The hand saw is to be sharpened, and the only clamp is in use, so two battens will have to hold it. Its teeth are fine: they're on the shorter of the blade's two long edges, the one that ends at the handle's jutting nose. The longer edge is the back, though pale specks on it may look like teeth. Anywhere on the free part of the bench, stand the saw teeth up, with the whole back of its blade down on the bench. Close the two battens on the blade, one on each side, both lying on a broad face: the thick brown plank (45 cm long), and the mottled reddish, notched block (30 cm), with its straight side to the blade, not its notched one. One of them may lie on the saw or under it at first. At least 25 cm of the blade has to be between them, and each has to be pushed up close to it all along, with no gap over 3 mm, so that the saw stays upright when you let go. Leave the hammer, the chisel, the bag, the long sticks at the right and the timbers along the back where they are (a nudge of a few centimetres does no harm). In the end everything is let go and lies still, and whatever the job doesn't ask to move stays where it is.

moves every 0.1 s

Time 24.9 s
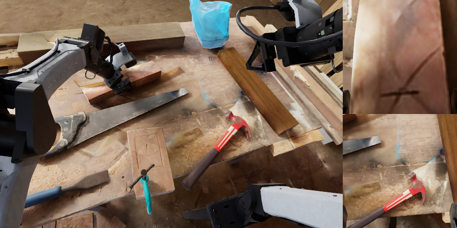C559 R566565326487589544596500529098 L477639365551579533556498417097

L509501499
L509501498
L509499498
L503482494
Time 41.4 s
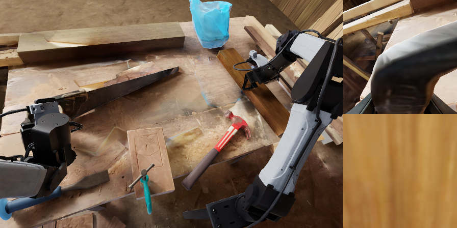C559 R607639375490598515590502544085 L420626311431531566572541556045

R504451499503500499490
R508440508509500497490
R508429511511499497490 L499501498
R509418512512499496490 L499500498501499501490
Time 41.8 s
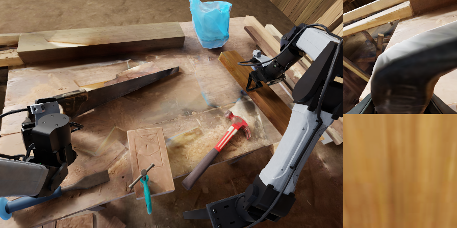C559 R607634368488599504590510542085 L420626311431529566572541556045

R508427517515498496490 L499501497
R506441519515498496490 L499501497
R498447512513504497490 L499501497
R493443509513510497490 L498502497
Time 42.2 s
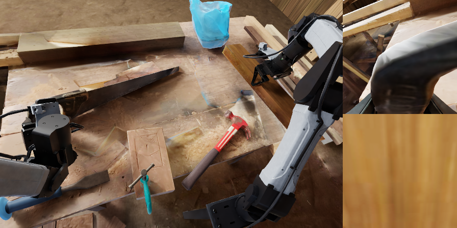C559 R609626370489599506591508541085 L420626311431528567572541557044

R486441507512516496490 L498502497
R482439504512520496490 L498503498
R474436507513521495490 L498504498
R468434510515521495490 L499504498
